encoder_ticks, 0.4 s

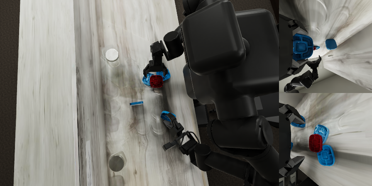R joints 35 -34 28 -138 -135 -38 -64, 150 -103 84, 3 48 -88, -100 4 -1, 107. L joints 55 40 -6 -109 68 18 -39, 117 152 88, 44 -85 -28, -12 -36 93, 89. Camera 286 166 1024, -3 -19 -98, -99 12 0
2443,1667,2365,481,518,1616,1324,107,2668,2506,1975,803,2821,2256,1606,89

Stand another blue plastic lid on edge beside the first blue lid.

2467,1657,2376,461,552,1588,1323,107,2595,2503,2000,805,3053,2431,1770,78
